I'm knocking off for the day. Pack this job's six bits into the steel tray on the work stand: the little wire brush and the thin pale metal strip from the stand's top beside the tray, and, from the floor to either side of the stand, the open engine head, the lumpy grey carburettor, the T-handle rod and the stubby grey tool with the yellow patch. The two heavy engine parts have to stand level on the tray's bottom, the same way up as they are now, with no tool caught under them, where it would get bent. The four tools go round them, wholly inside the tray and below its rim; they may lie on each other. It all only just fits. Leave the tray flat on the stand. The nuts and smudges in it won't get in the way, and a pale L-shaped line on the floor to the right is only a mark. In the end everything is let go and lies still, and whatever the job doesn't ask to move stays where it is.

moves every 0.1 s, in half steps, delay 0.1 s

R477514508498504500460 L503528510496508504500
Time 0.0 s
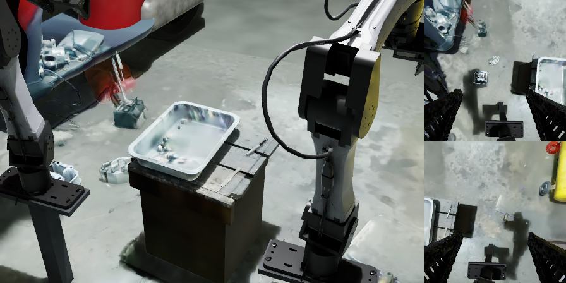C536 R582617470516589543593502463094 L417617538515589543593501464094

R456528518498506502460 L506556521493516509500
R458526516498506502460 L506554521493516507500
R460518516502514498475 L509560531493520509500
R460514518505520494485 L511560537497524512500
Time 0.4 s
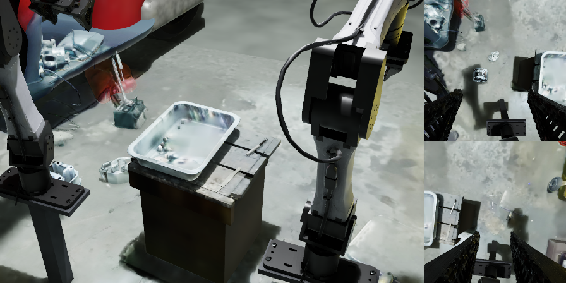C536 R575623473512591539593503464034 L417625540515592537591502459094

R444524523505518494500 L512576539495528514500
R464516519505520494500 L511560533497524512500
R470516519507522495500 L511560535497526512500
R466518523506524497500 L511560537499526512500
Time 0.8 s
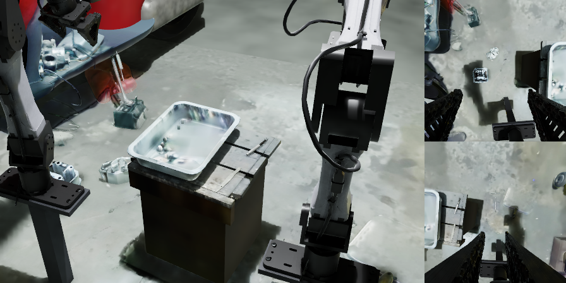C536 R565628476513592536592502461031 L419636544514594530586503450094

R449528527504522496500 L510578539495530514500
R464518521504522496500 L509566531495524512500
R466522523504524496500 L509564533495526514500
R463530529502524496500 L509566533495528514500
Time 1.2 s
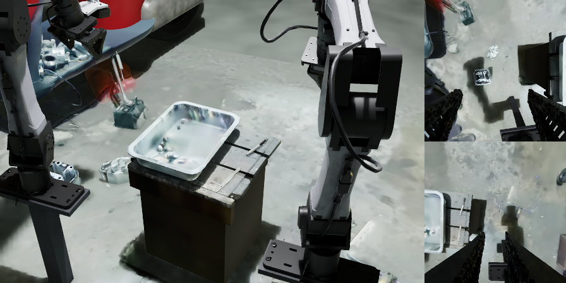C536 R556632479515592536590502457031 L420647549512596524580505440094

R449542533498522498500 L511580535493530515500
R465534529500520498500 L506570527493524513500
R465532527500522498500 L507568527493526513500
R461532526502522496500 L507568531495526514500
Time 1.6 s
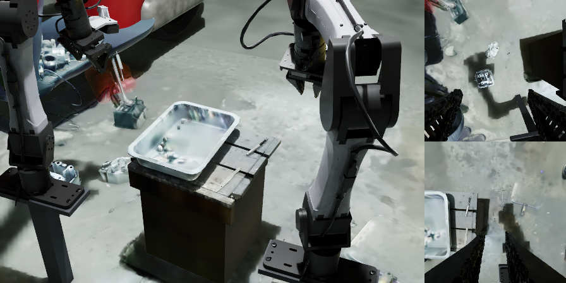C536 R547638483516593533588502453031 L421658553509598519573507432094

R447540531500520496500 L509582533491530515500
R461534526500518496500 L506570525491526513500
R463534527500520496500 L506570523491526513500
R459534526500522496500 L506570525491526513500
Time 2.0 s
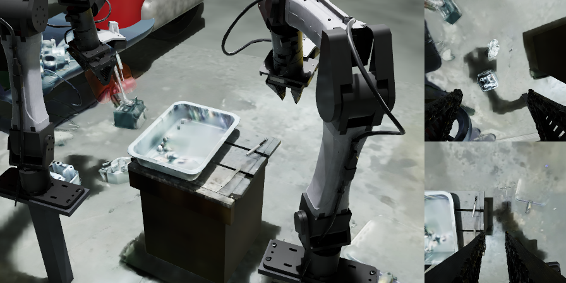C536 R538644487517594530586501448031 L423670558505599513564507424094

R447542529498520496500 L509582529489530515500
R459530526500518496500 L508566525491524513500
R461524530504518498500 L507558531495526512500
R456520536506518499500 L508554539497528512500
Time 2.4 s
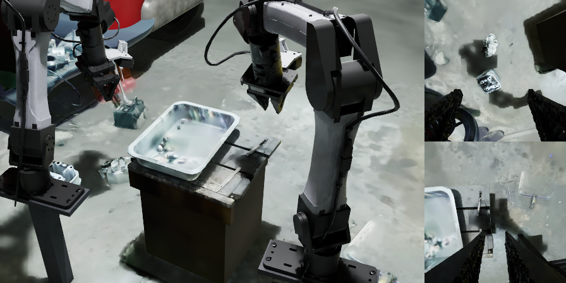C536 R530652489518595525583499444031 L423683560500600505555504417094

R446528541506518499500 L510568545495530514500
R457524534504516496500 L509560533493526511500
R473530530504516496500 L507562527491526513500
R487534529504516496500 L505562529491528513500
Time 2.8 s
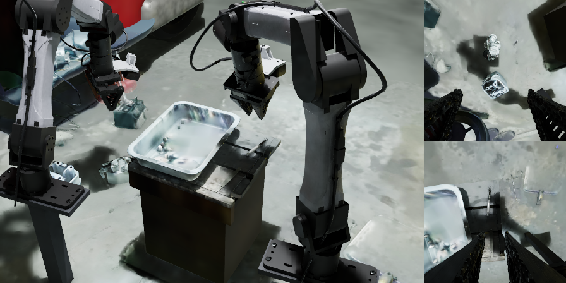C536 R522658493519596522580499440031 L425693565496600502545504411094

R489544531504516496500 L507574535491530515500
R492538525502514496500 L504564520489524513500
R496534518502510496500 L503566514489526515500
R503530512500508496500 L502566516489526515500
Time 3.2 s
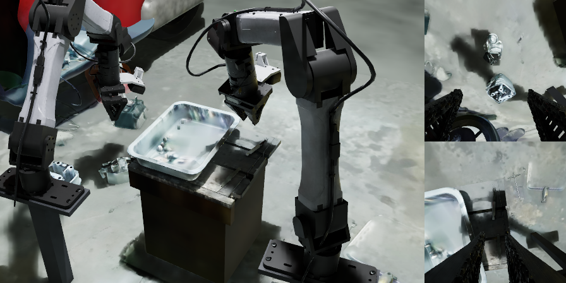C536 R520664497519596522576500435031 L426705569491600499535502406094

R507534509500508496500 L504580520489530515500
R510534505497506494500 L501568512487526513500
R512526501497506494500 L498570504489518511500
R510516499497504494500 L497572506493512507500
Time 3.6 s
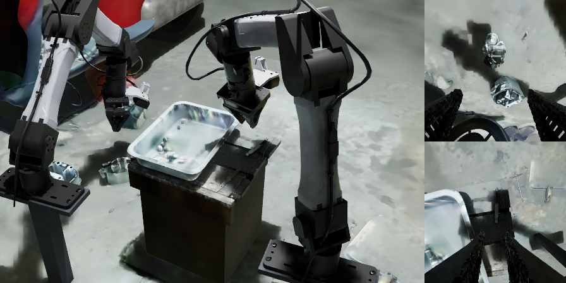C536 R519667498519596523576501434031 L427716572485599496525500403094

R510510497499504494500 L501582510495508506500
R511510495497504494500 L501572506496506504500
R511510495497504494500 L502568502496506504500
R511510495497504494500 L502558502498506502500
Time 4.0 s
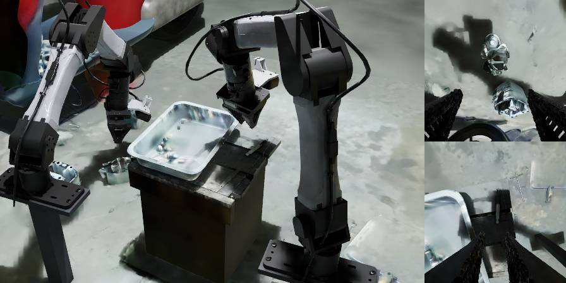C536 R519667499518596523576501434031 L427727573484599495524499403094

R511510495497504494500 L502556504498506502500
R511510495497504494500 L500554500498506504500
R511510495497504494500 L500546498496504504500
R511510495497504494500 L498532496496504504500
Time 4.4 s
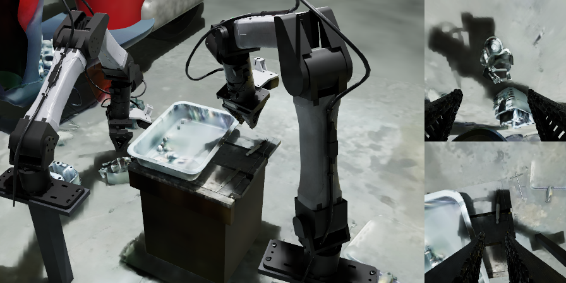C536 R519668499519596523575501434031 L427735574485599496524500403094

R511506495499504494500 L500526498496504504500
R508504497 L499524494496504504500
R508502497 L499528492496504504500
R506500499 L497530488494504503500
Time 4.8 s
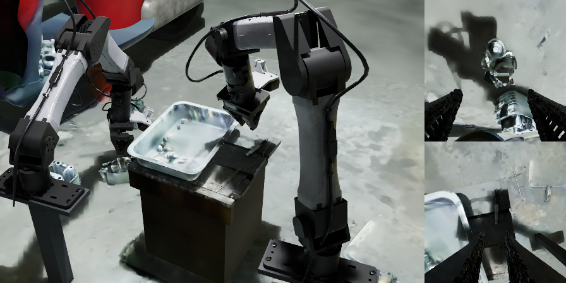C536 R520669499520595522574500433031 L427737576485599498524501403094

R506500497 L497532488494504503500
R506500499 L497532488492504503500
R506500499 L497526490494504503500
R506500499 L497518490494504503500
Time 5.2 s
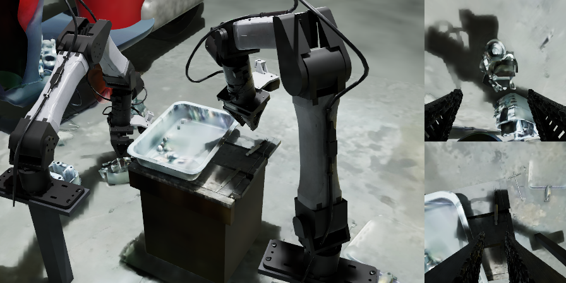C536 R520669499520595522574500433031 L427741575485599498524501403094

R504500498 L497512488494504503500
R506500499 L497510488494504503500
R504500498 L497512486492504503500
R504500498 L495512485491504505500
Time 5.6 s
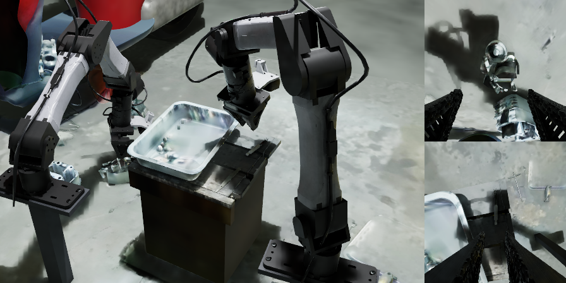C536 R520669499521595522574500433031 L427741576485599498524502403094

R504500498 L495510485491504505500
R504500498 L495512485491504505500
L496512484491504505500
L496512482491504505500
L496512482491504505500
L496512482492504503500
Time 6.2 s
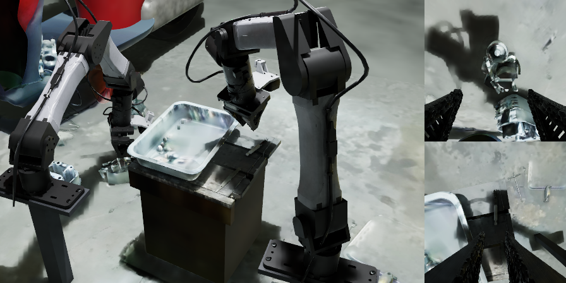C536 R520669499521595522574499433031 L427740576485599499524502403094

L496512482492504503500
L496512482492504503500
L496512482491504505500
L496512482489504505500
L496512482489504505500
L496510482492504503500
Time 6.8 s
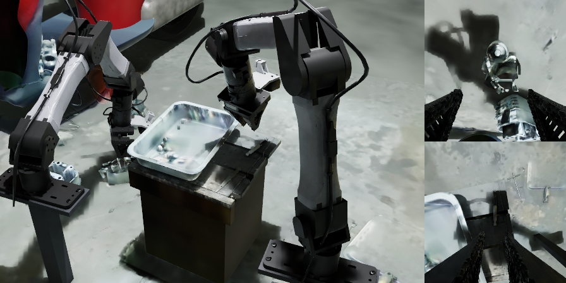C536 R520669499521595522574499433031 L427741576485599499524502403094

L496508482492504503500
L496506482492504503500
L496506482492504503500
L496506482492504503500
L496506482492504503500
L496506482492504503500
L496506482492502503500
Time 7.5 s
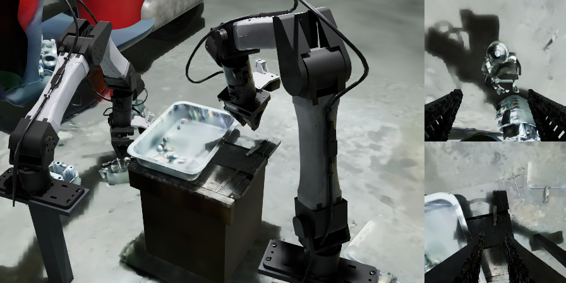C536 R520669499521595522574499433031 L427741576485599499523502403094

L496506482492502503500
R505528507 L496532484492502503500
R513556513498498500500 L498556484492500503500
R510554517 L497552488494500503500
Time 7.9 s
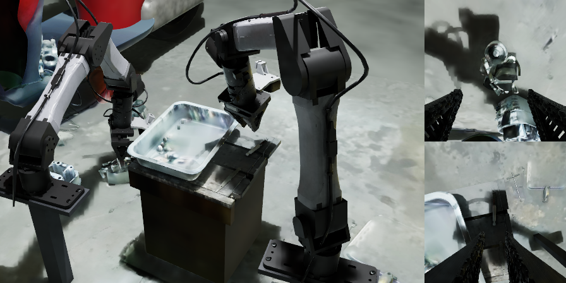C536 R521672497522595520574497432031 L427745575484599497522500402094

R509556527 L499550494
R503550532506494505500 L503536506
R503550530506492505500 L506534517
R503548528504492504500 L506534517
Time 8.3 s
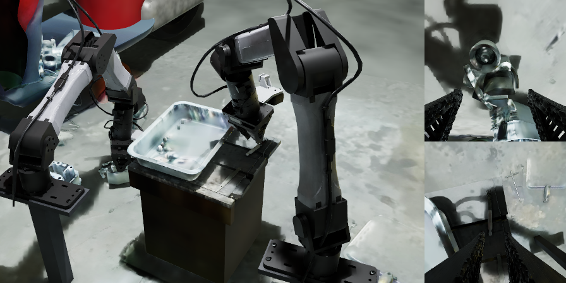C536 R524680499523595520573496432031 L427753572483598493522497402094

R499540528504494504500 L505530515
R494526526506494505500 L505518515
R494522522504494504500 L504514516
R496520518504494504500 L504512518506498499500
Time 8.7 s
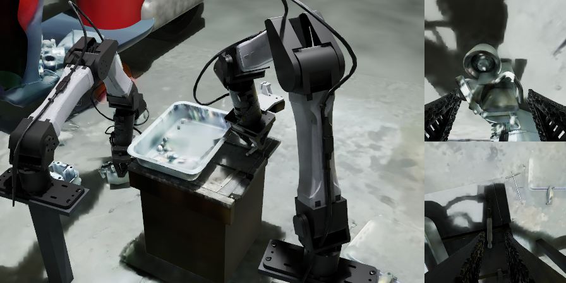C536 R525684501523595521573497432031 L427756572483598493521496402094

R498524516502494504500 L504516518506500499500
R499526514500494504500 L505518515
R498526516500494504500 L503518512
R496526516502494504500 L505516513
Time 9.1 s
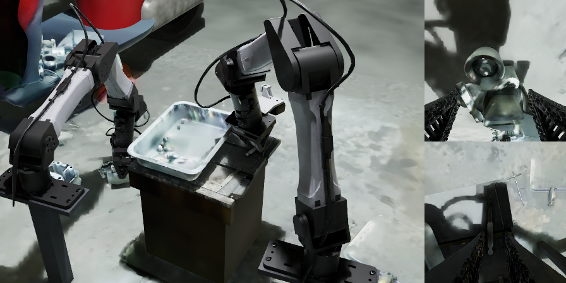C536 R525687502523595521574497433031 L427759573483598493521497402094

R497520512502494504500 L505510513
R495514510502494504500 L505506515
R495514510500496504500 L505502515
R495514510500496504500 L505502515
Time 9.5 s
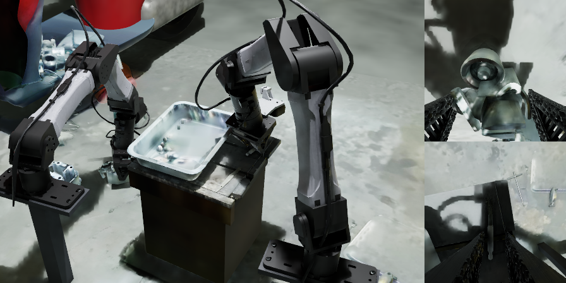C536 R526688502523595521574497433031 L427760573483598494521497402094

R495514510500496504500 L503504512
R495514510500496504500 L503502512
R495512510500496504500 L505502513
R495514510500496504500 L503502512
R495514510500496504500 L503502512
R495512510500496504500 L503502512
R495512510500496504500 L503502512
R495512510500496504500 L503502512
R495512510500496504500 L503502510
R495512510500496504500 L501502506
R495512510500496504500
R495512510502496504500
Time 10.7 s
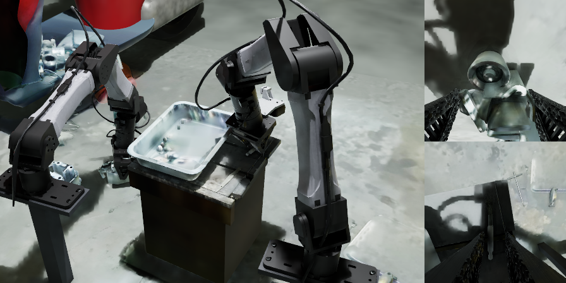C536 R526688502523595521574497433031 L427760574484599495521499402094

R495514510500496504500
R495512510500496504469 L500502500500498500460
R495512510500496504469 L500500500500498500460
R495512508500496504489 L500500500500498500460
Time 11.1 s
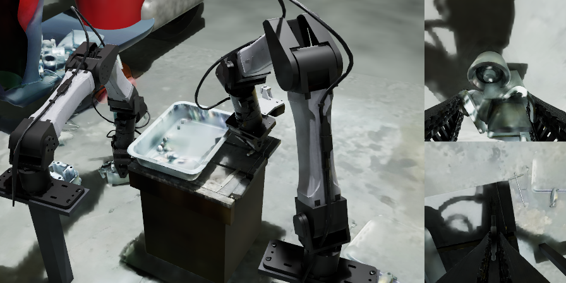C536 R525688503523595522574498433007 L427760574483598495521499402066

R495512506500496504494 L502500498500498500460
R495512506498496504494 L500500498500498500460
R495512506498496504494 L500500498500498500460
R496482504 L502478504
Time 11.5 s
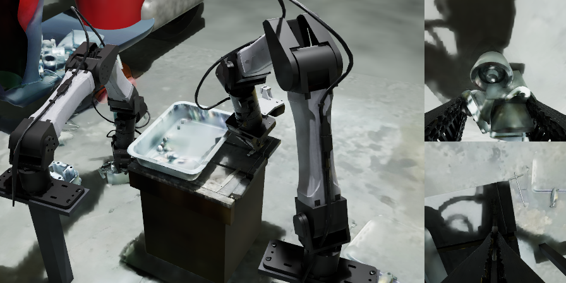C536 R525688503523595522574498433007 L427760574483598495521499402066

R498452502 L503458508
R492408499500496504494 L502424504
R486366497502496504494 L500390500
R463366484504490504494 L498362496
R445386469502486504494 L503340508
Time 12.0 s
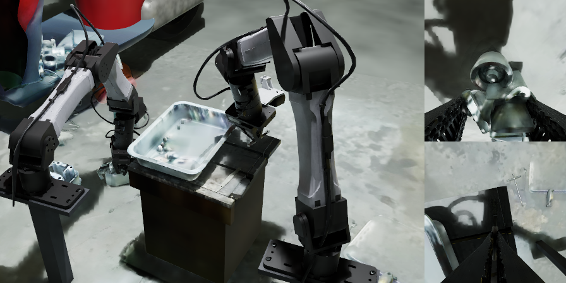C536 R524676504522595523574499433007 L426756570482598492521496402066

R430418451496480502494 L505334515508498499490
R450450459496486502494 L503370512506498501490
R449460465498490502494 L501382494
R439462466502490504494 L498386480
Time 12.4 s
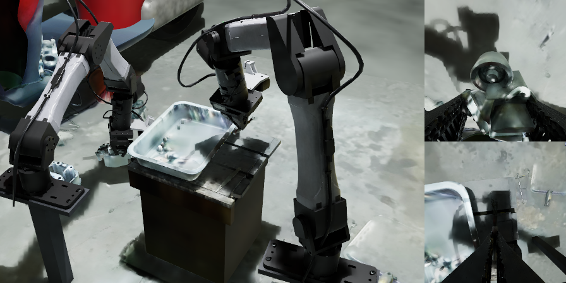C536 R515670498521595522580496440007 L427741574484599498521502402066

R419460464504486504494 L495374467496498504490
R432462473506488505494 L496380480
R436466476506490505494 L499376490502504500490
R436470474504490504494 L501380490502510500490
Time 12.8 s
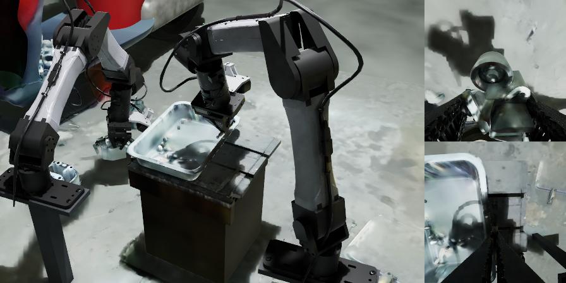C536 R504668493518595524585497447007 L427731571483599496520500402066

R422470471504488504494 L500378476500514502490
R434474476504490502494 L500394476498514502490
R442502476500492500494 L502392476500522502490
R450530477498494498494 L502388476502530502490
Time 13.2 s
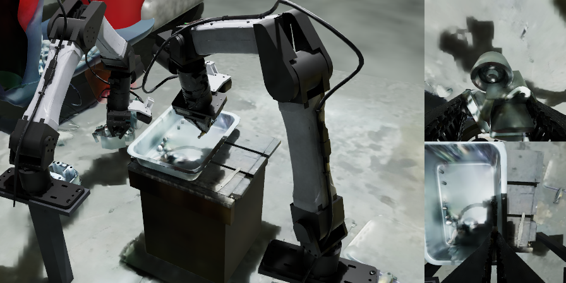C536 R493665489514595527588500453007 L429721569484599498513500401066

R450542479498492498494 L501388472500532504490
R461556486500494500494 L503376472502538504490
R478568498 L507370473504542502490
R487558505 L501386472502536504490
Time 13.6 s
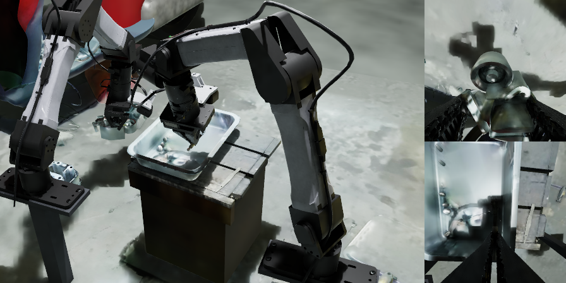C536 R489673485516595525590496457007 L430710567484599502496501400066

R487552509504500504494 L501384468502538504490
R483546508507500507494 L501384466502542504490
R485538507505500507494 L497398466502534504490
R487538505506500505494 L501388466502536504490
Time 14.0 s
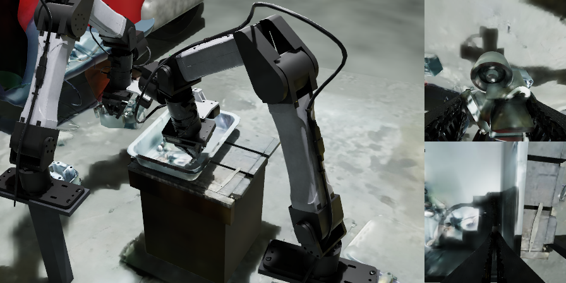C536 R490681484517595525590496456007 L433699564484599506477502403066

R485538505506500505494 L503382470504540502490
R486534503504500504494 L499394470504536504490
R485524505 L503386470506538503490
R483512506 L505382468506538501490
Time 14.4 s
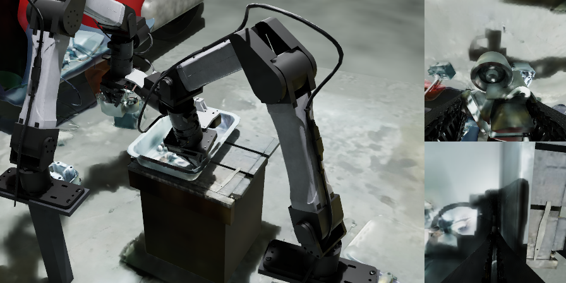C536 R490686484516595525589496456007 L435688562486598510460504408066

R485504507 L505390470506536501490
R487504505 L509388469504538498490
R488504503 L511392471504540498490
R488504503 L512398475504536496490
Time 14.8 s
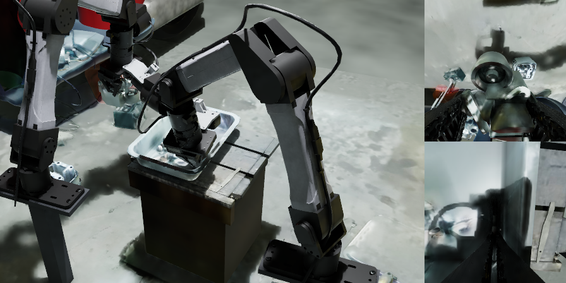C536 R490686484516595526589497455007 L437679559487598512444503417066

R488504503 L512400477507534495490
R488504503 L510406479507528495490
R488504503 L508412481506526497490
R490504503 L508418483505522494490
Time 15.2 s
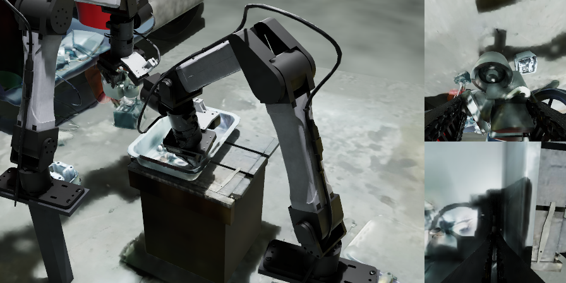C536 R489686484515595526590498456007 L439673557488598514432502427066

R492504501 L508422483507520495490
R494500501 L504426482507514495490
R496500502 L506424482507516495490
L505424484507518495490
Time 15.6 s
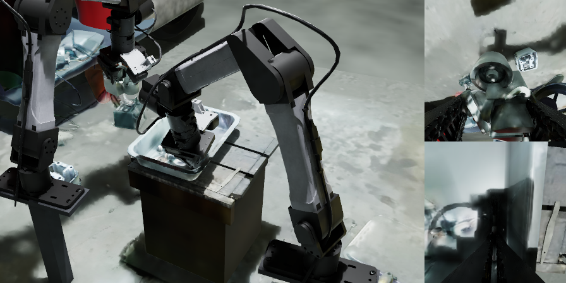C536 R489687484515595526590498456007 L439670556487598514426500433066

L505422486507518495490
L503428486507514495490
L501434486509508495490
L501440486509504493490
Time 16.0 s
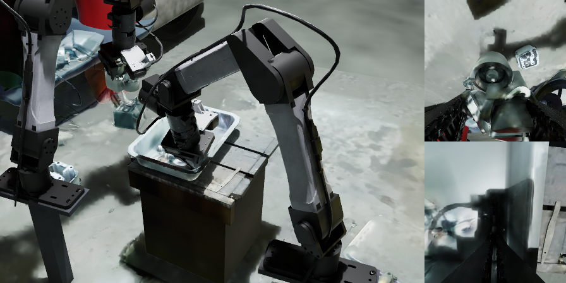C536 R488687484515595527590498456007 L440668556488598514422499438066

L499440486509502493490
L497440486509502493490
L497442488509502493490
L497442488507502493490
L497444486507500493490
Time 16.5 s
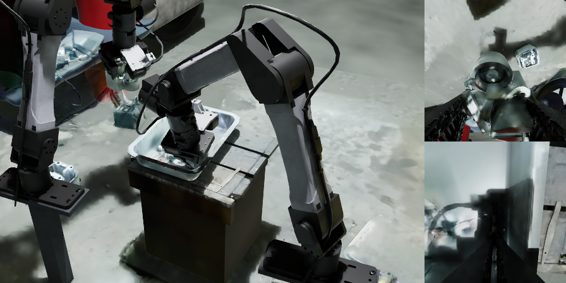C536 R488687484515595527590498456007 L441668556488598514421499439066

L497444488507500493490
L499444488509500493490
L499444490509500493490
L499444490509500493490
L499444490509500493490
L499444490509500493490
L499444490509500493490
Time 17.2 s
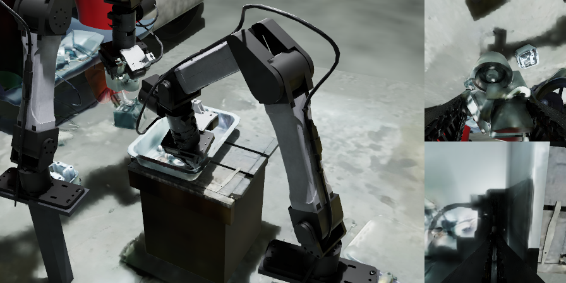C536 R488687484515595527590498456007 L440667556488598514421499439066

L499446490509500493490
L501458494507500493490
L502478496
L502494498
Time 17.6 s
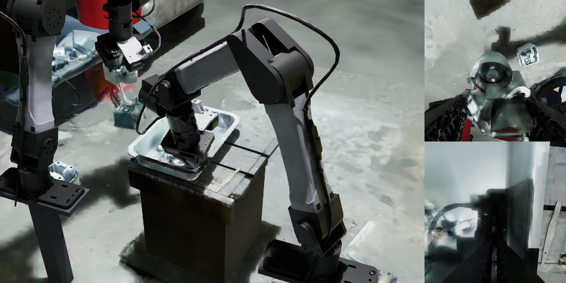C536 R488687484515595527590498456007 L440661555490598518421503439066

L502500498
hold
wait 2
R500498500500500500514
R500498500500500500512
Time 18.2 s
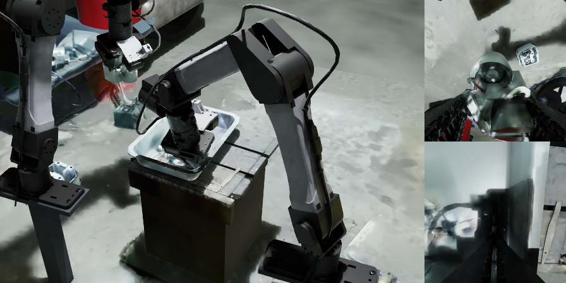C536 R488687484515595527590498456008 L440661554490598517421503439066

R500498500500500500509
hold
hold
hold
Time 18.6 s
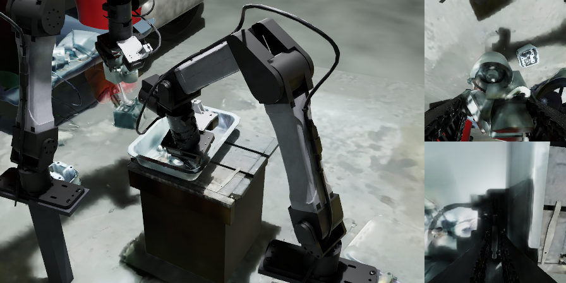C536 R488687484515595527590498456018 L440661554491598517421503439066

R498468504507500507500
R493438505513500513500
R493438505513500513500
R493414507520498520500
R495402506522500522500
R496392504524500524500
